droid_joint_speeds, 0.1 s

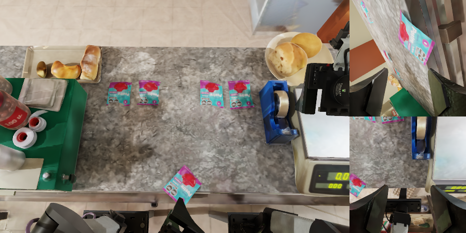R joints -12 86 111 -87 -6 -9, 277 -277 324, 48 0 -88, -2 -100 -2, 66. L joints -119 83 32 -40 -53 3, 48 36 68, 70 -37 -61, -49 36 -79, 63. Camera 60 40 800, 36 1 -93, 1 -100 -1

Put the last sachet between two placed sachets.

[-0.01, 0.00, -0.01, 0.01, 0.00, -0.01, 0.24, 0.00, 0.00, -0.02, 0.04, -0.01, 0.01, 0.26]
